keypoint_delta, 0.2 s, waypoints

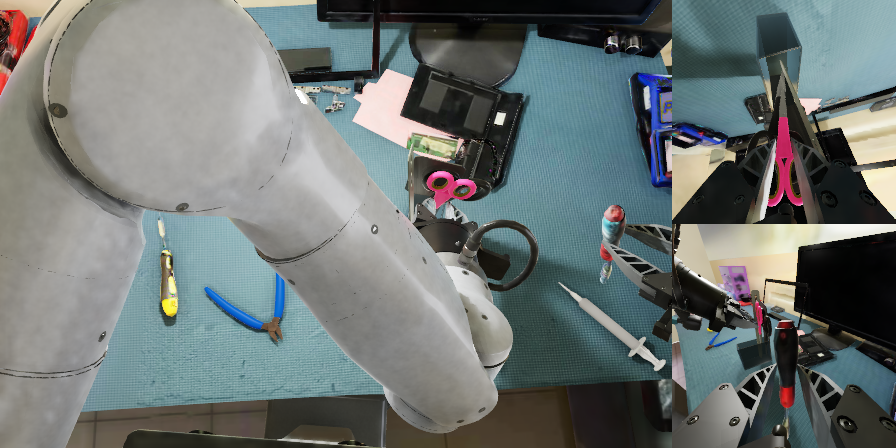R 304 617 161, -67 41 61, 67 0 74, 23. L 122 649 215, 15 66 73, -94 -13 30, 18. Camera 807, 0 96 28, 100 0 0

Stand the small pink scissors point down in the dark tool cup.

R500500500515501517485501483 L500531499517502496484497506
